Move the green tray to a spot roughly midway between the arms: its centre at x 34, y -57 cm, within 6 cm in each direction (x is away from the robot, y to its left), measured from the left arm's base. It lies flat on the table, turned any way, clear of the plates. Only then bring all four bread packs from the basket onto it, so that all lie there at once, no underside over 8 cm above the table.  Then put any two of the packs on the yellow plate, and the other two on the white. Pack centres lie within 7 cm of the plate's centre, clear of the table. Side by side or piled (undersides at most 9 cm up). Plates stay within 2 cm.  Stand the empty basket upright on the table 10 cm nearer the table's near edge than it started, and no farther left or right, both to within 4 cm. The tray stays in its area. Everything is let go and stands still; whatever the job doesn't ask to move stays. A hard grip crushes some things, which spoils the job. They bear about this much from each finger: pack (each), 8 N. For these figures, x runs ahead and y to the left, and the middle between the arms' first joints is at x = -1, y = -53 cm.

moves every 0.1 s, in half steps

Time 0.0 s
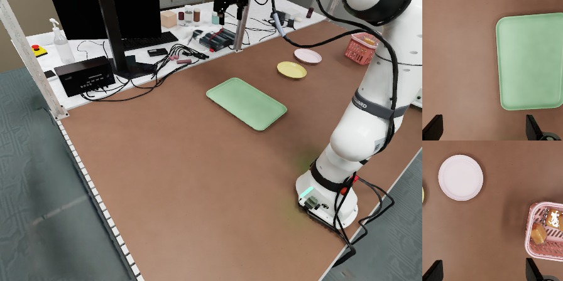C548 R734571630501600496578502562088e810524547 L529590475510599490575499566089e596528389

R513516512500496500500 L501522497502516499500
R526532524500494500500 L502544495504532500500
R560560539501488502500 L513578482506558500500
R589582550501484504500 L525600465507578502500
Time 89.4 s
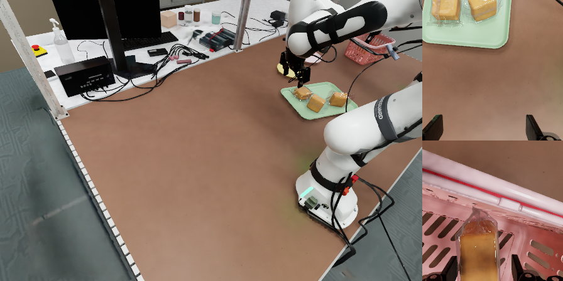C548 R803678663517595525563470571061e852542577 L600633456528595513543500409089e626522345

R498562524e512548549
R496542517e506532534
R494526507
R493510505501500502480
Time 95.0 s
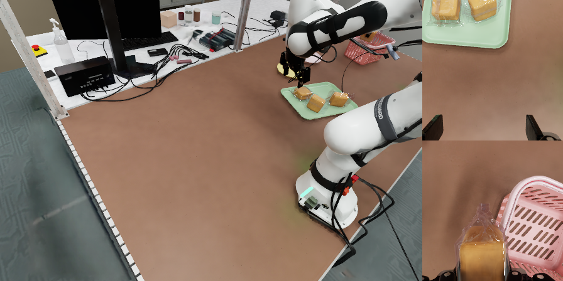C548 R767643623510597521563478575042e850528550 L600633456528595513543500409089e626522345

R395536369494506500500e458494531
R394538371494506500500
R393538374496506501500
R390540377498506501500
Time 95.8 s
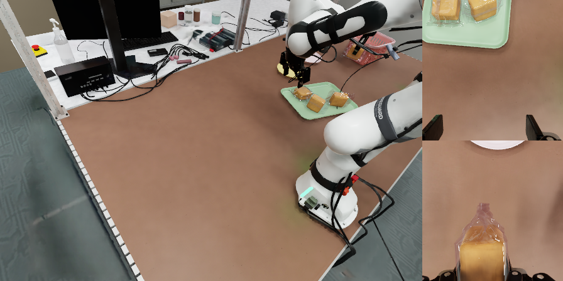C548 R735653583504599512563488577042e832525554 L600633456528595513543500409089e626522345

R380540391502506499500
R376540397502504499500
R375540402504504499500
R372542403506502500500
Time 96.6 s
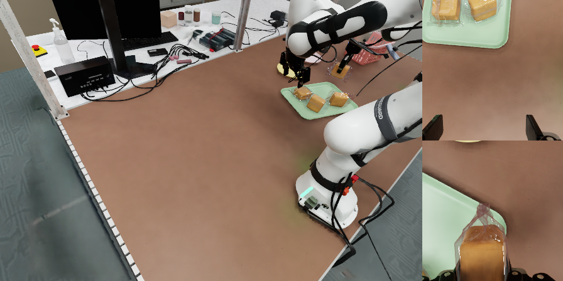C548 R701664543500600503565497576042e794526526 L600633456528595513543500409089e626522345

R376550403507496502500
R400554428506496500500
R423556450506498498500
R449562479
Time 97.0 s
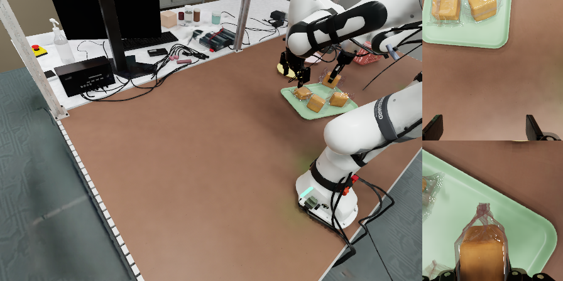C548 R687673529499600505564497577042e781536510 L600633456528595513543500409089e626522345

R467566497
R485562506
R498558505
R497536499
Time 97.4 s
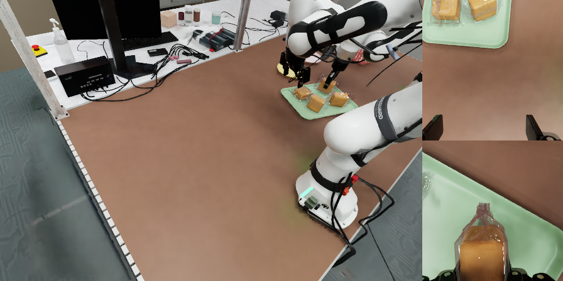C548 R686683530500600506564495576042e775541506 L600633456528595513543500409089e626522345

R493518494
R492504490
R489498489
R489498489
R489498489
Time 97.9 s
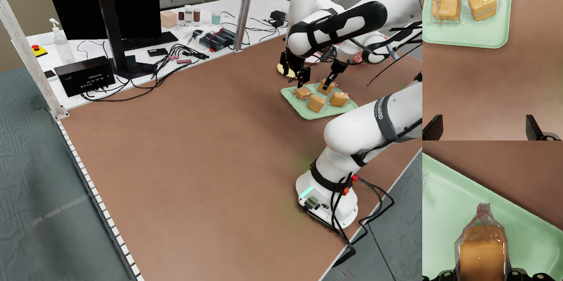C548 R686684530500600506564495577042e774543506 L600633456528595513543500409089e626522345

R492498490
R493498494
R495498498
hold
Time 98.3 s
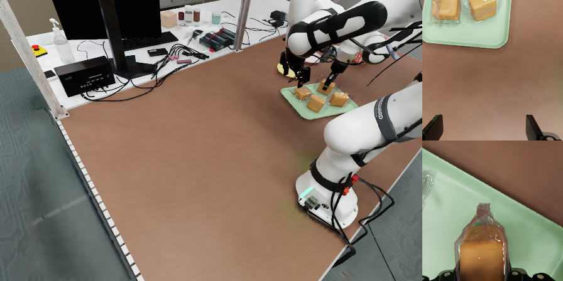C548 R685684529499600506564496577042e774543505 L600633456528595513543500409089e626522345

hold
hold
hold
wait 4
R502500499500500500520
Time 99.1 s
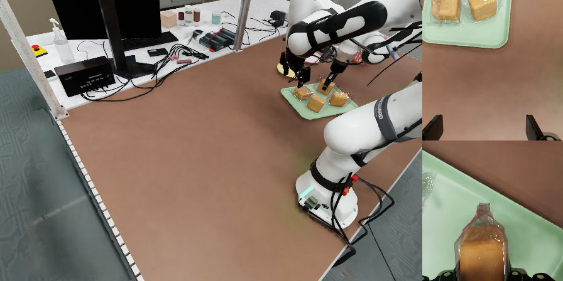C548 R685684530499600506564496577042e774543505 L600633456528595513543500409089e626522345

R502500499500500500520
R502500499500500500517
R502500499500500500507
hold
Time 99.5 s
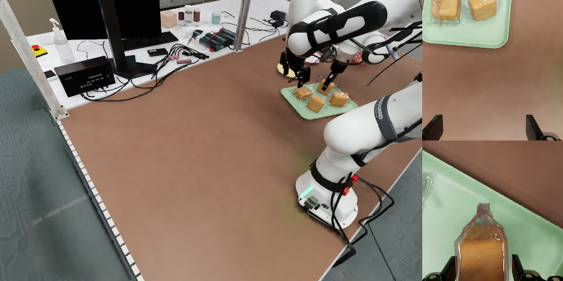C548 R685684530499600506564496577062e774542505 L600633456528595513543500409089e626522345

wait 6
R510472498
R520446497
R515406488
R512372476
R497374448
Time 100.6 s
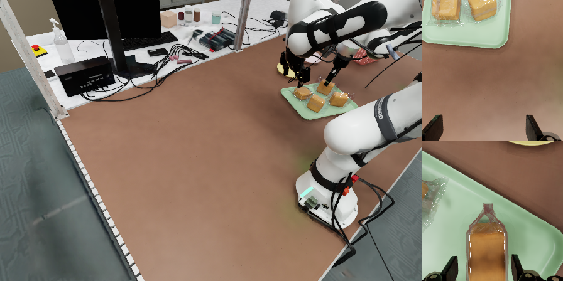C548 R684674528499600507563495577061e779539506 L600633456528595513543500409089e626522345

R483386425
R452414396496504500500
R426436378
R410454369e469550430
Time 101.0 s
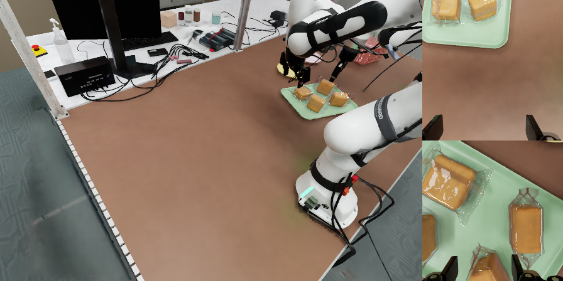C548 R679661514498600502563499577061e784535507 L600633456528595513543500409089e626522345

R400466365504504499500e454568419
R397492381506504500500
R399512401506504500500
R422538440508504499500
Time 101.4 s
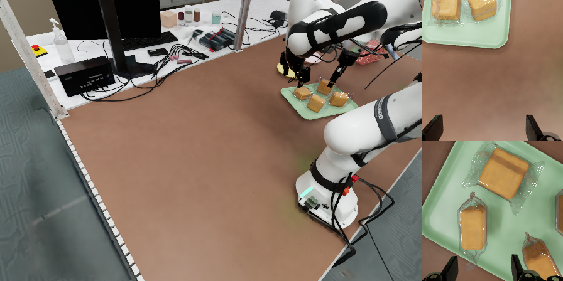C548 R665656491497600501563501578061e778544497 L600633456528595513543500409089e626522345

R444554470506504498500
R464544494506506498500
R474524505504506499500
R481504507
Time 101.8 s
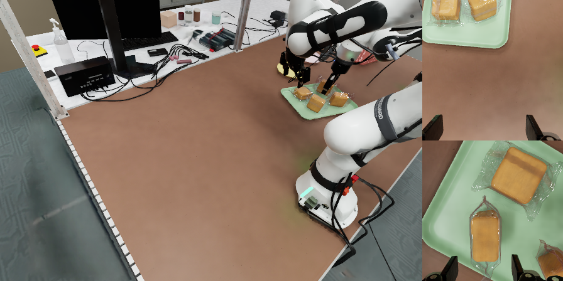C548 R661663489498600504563498577061e773551492 L600633456528595513543500409089e626522345

R485494501
R489490500
R492492501
R494496502
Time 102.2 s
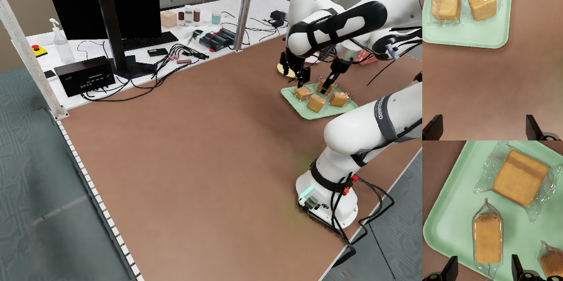C548 R659662489498600504564499576061e773551493 L600633456528595513543500409089e626522345

R496500501
hold
hold
hold
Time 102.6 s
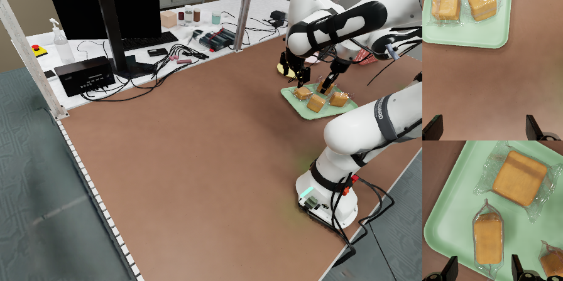C548 R659662489498600503565499576061e772551493 L600633456528595513543500409089e626522345

hold
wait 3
R488526502
R477552502499502498500
R476576505
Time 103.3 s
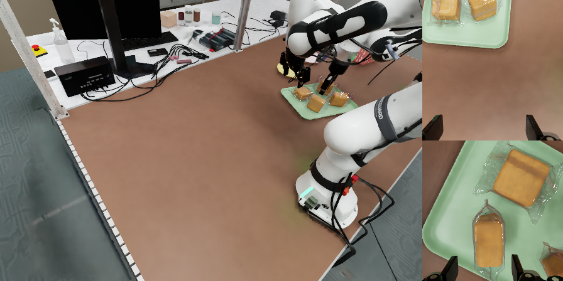C548 R659664489499600504565498576061e771553493 L600633456528595513543500409089e626522345

R479590506
R481588505
R481582501
R480570497498498507500
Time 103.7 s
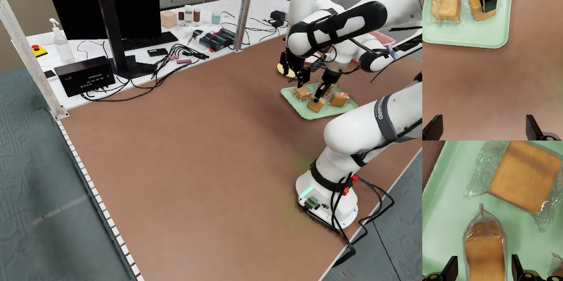C548 R658679490502600504567495574061e765560491 L600633456528595513543500409089e626522345

R482562496496496508500
R492538501496496508500
R504520505496496508500e508502488
R503504503496496508480e511494489
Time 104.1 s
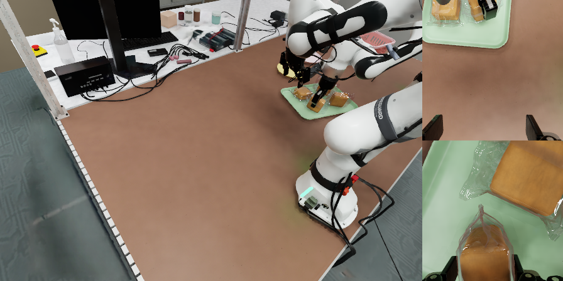C548 R658685490502600504567496574061e764564490 L600633456528595513543500409089e626522345

R502496506498496507480
R502494506500496506483
R502496506500496506494
R504496505500496506500
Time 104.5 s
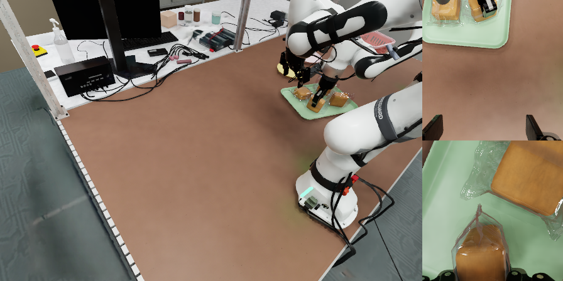C548 R658685490502600503567497574041e764564490 L600633456528595513543500409089e626522345

R502496506500496506500
R504496505500496506500
R504496505
R505496502
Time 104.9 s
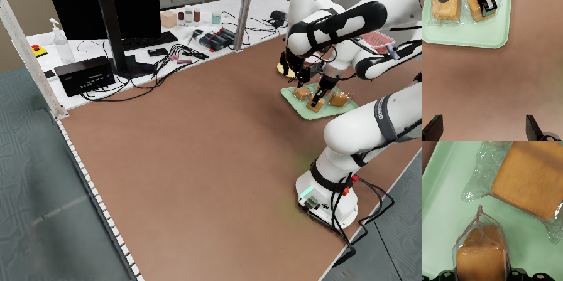C548 R658685491499600503566498575042e765564489 L600633456528595513543500409089e626522345

R505496502
R506496500
R515476501
R523454500
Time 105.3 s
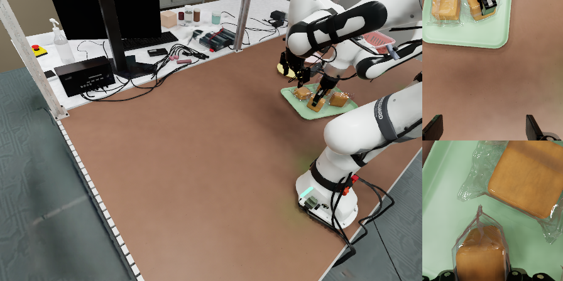C548 R659685491498600503566499575042e766562489 L600633456528595513543500409089e626522345

R521422499
R518398496
R504402494
R495414493
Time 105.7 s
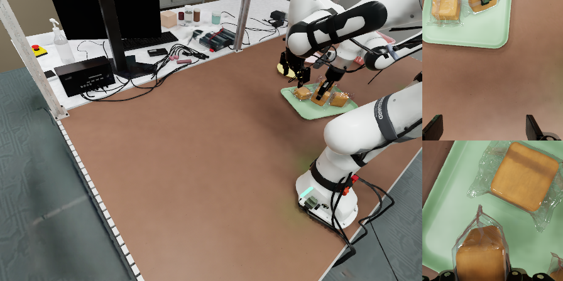C548 R659674491496600502566501575042e770556490 L600633456528595513543500409089e626522345

R497446497502502493500
R498472501504502492500
R499490503506502493500
R497496503506502493500
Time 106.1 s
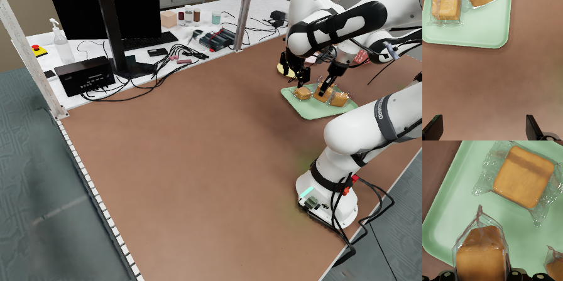C548 R659668490496600500565503576042e772553491 L600633456528595513543500409089e626522345

R496496501506502493500
R496496501506502493500
R492496501505502496500
R488500502
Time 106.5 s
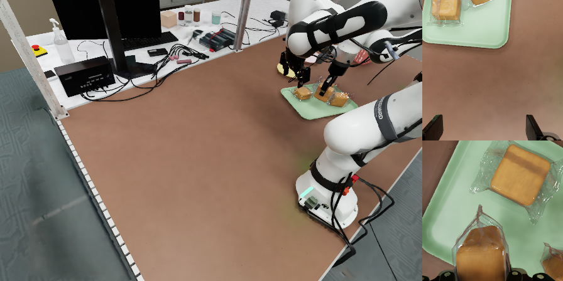C548 R660667490499600502565500576042e771553491 L600633456528595513543500409089e626522345

R489504504
R493508503
R496508500
R499506496
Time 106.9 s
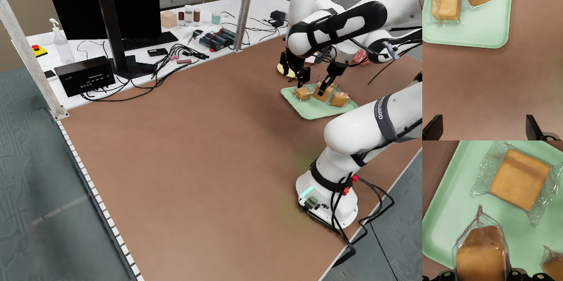C548 R659667491499600503566499575042e770554491 L600633456528595513543500409089e626522345

R499502496
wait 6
R504498499
R504498499
R504498499
R502498523
R501500547
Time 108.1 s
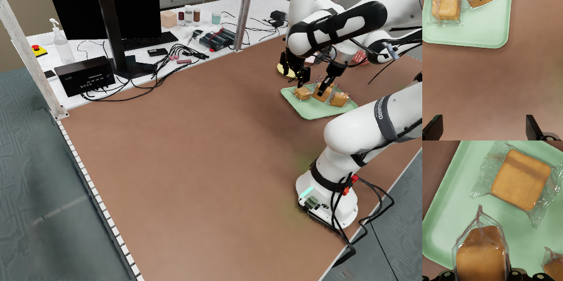C548 R658668491499600503566499575042e770555491 L600633456528595513543500409089e626522345

R499500594
R500502630
R501502662
R503502672
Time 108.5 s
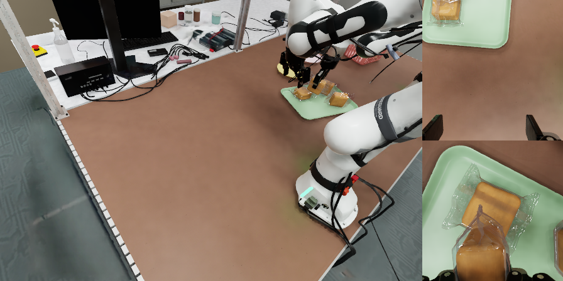C548 R656669510500600504567497574042e766555497 L600633456528595513543500409089e626522345

R503500674
R503500668496496501500
R502500664494496502500e475504546
R501502662494496502500e473512547
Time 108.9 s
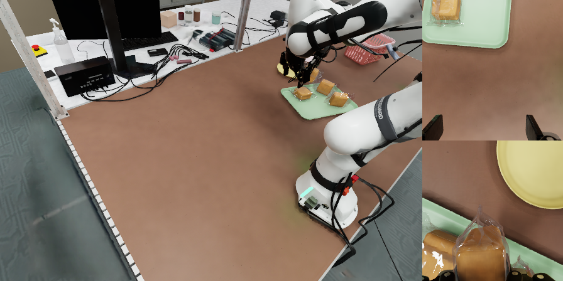C548 R656669538501600503567497574042e762555507 L600633456528595513543500409089e626522345

R499504661494496502500
R495512662
R489518664
R484520666
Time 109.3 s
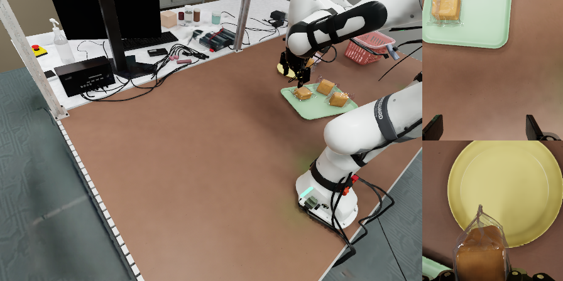C548 R658668564500600501568499574042e757556516 L600633456528595513543500409089e626522345

R474526653
R469530638e446580565
R466538598e453576550
R466542564500494500500
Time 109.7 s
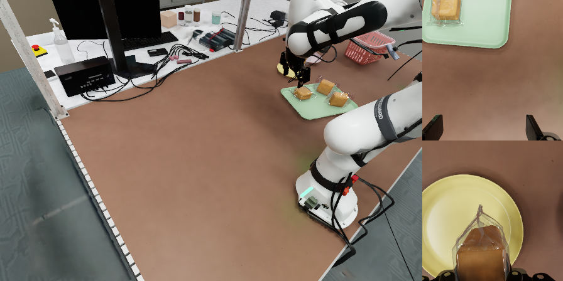C548 R656671585500600500568500573042e752563526 L600633456528595513543500409089e626522345

R467556532502494499500
R466566511500494500500
R482570498500494500500
R496568495
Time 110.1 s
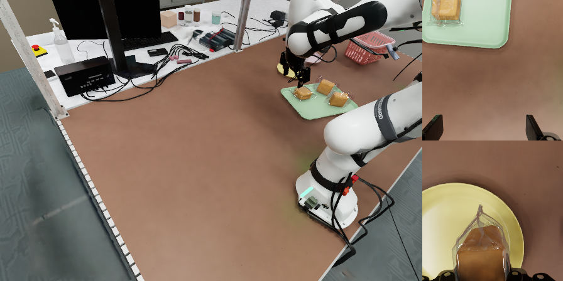C548 R655679587502600500568498574042e749569528 L600633456528595513543500409089e626522345

R499546498
R493526505502496506500
R488512507503496507500
R488504507503496507500
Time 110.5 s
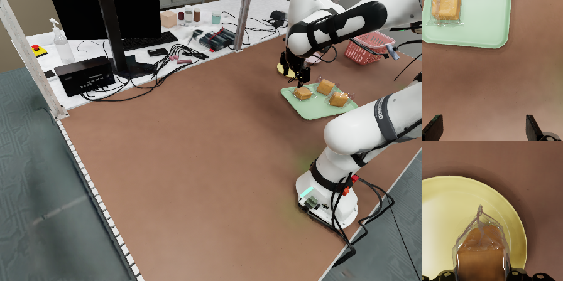C548 R656683586504600500567498574042e748572528 L600633456528595513543500409089e626522345

R488504507502496506500
R488504507502496506500
R492506507502496506500
R496506506
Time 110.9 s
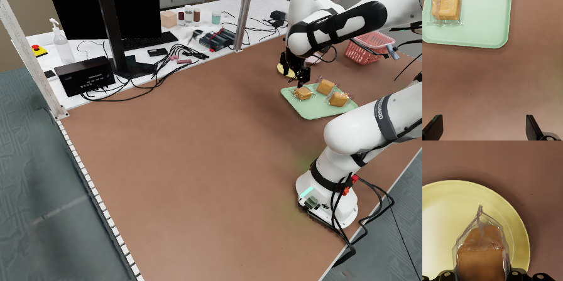C548 R654683587501600500566500575042e748572528 L600633456528595513543500409089e626522345

R500506506
R503504503
R505500502
R504498499
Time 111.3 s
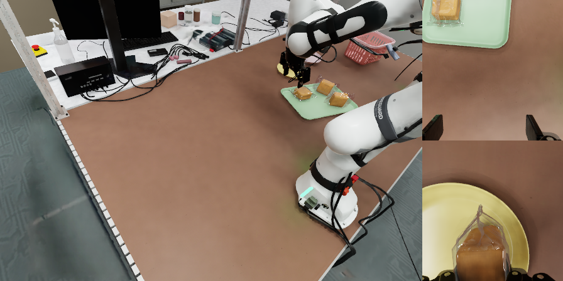C548 R654684588500600501566499575042e747572528 L600633456528595513543500409089e626522345

hold
R501498497
hold
hold
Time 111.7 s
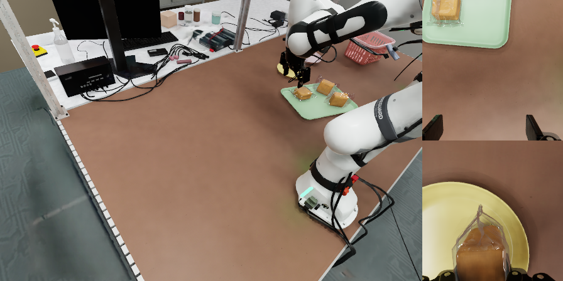C548 R654684587501600501566499575042e747572527 L600633456528595513543500409089e626522345

hold
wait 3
R499500498500502500520
R499498498500502500520
R499498498500502500517
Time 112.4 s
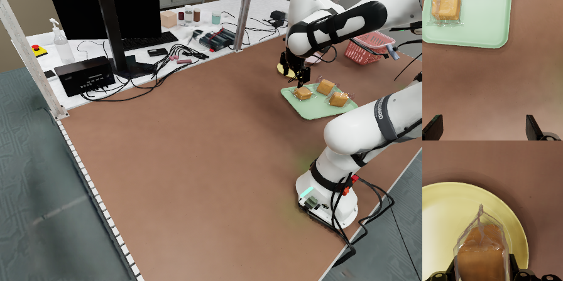C548 R655684588500600501566499575058e747572527 L600633456528595513543500409089e626522345

R501500497500502500507
R501500497
hold
hold
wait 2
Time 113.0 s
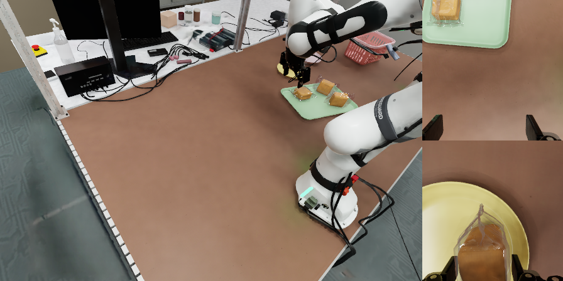C548 R655684587500600501566499575062e747572527 L600633456528595513543500409089e626522345

hold
hold
R509472496
R519446493
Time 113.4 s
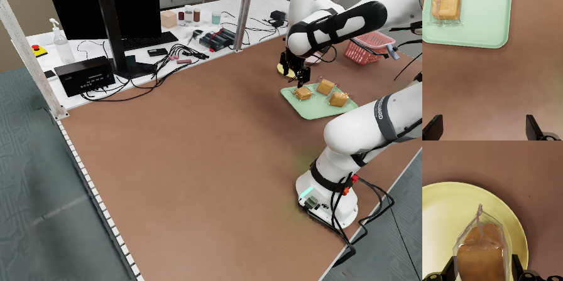C548 R655684587501600501566499575062e747572527 L600633456528595513543500409089e626522345

R518410485
R516384475
R514390448497504497500
R517406425495510493500
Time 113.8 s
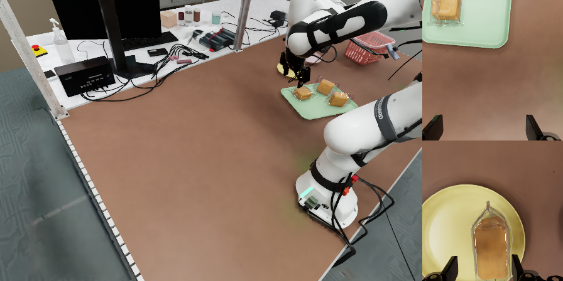C548 R654669584497600502568500573062e752564523 L600633456528595513543500409089e626522345

R505440387495518493500
R493468362497524493500
R493486340499528492527
R496492331501530491527e523500414
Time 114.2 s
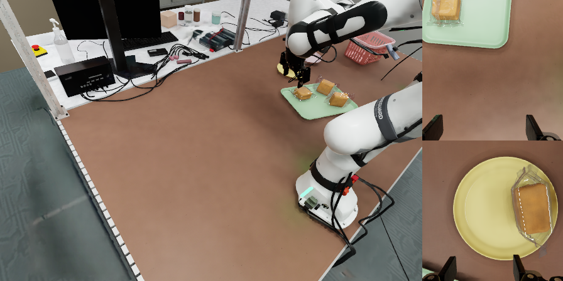C548 R650663563497600500577502564069e756559514 L600633456528595513543500409089e626522345

R502492328501532491524e524502412
R502488328501532491514
R499492334502534493505
R497494339500534494500
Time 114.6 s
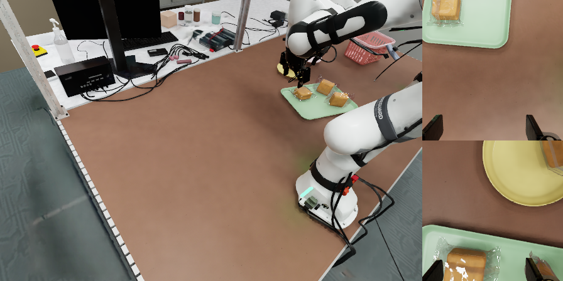C548 R649661534499600500586501550088e761559502 L600633456528595513543500409089e626522345

R490510365500530494500
R482524389502526493500
R488542434502518493500
R496556465502510495500
